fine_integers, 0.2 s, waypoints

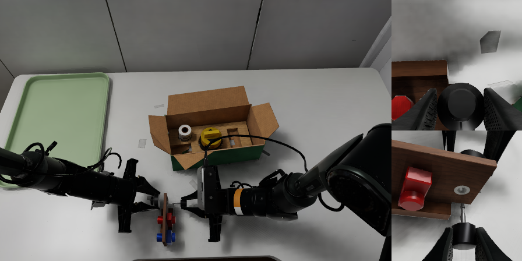R 208 14 39, 16 82 -55, 96 -1 27, 16. L 215 92 41, 0 -71 -71, 100 -1 2, 32. Camera -1 -2 698, 53 -1 -85, -2 -100 0
20799,1370,3874,-15867,-18192,-11251,1614,21485,9201,4118,17706,17398,-7175,3214

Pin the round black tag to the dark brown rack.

20800,1370,3874,-15862,-18199,-11254,0,21289,9186,4145,17657,17401,-7319,2086
